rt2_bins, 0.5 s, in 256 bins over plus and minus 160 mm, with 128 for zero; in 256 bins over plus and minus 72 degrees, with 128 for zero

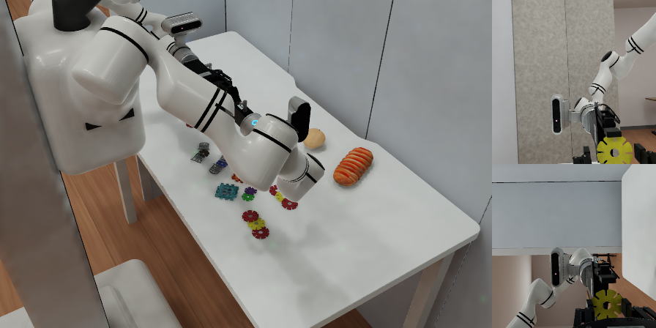R 279 -7 262, 0 100 0, 0 0 -100, 39. L 282 10 260, 0 -100 1, -100 0 0, 58. Camera -185 -890 909, 39 65 -65, 86 -52 0

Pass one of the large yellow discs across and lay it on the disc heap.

0 129 128 128 128 128 128 123 128 127 129 128 128 128 125
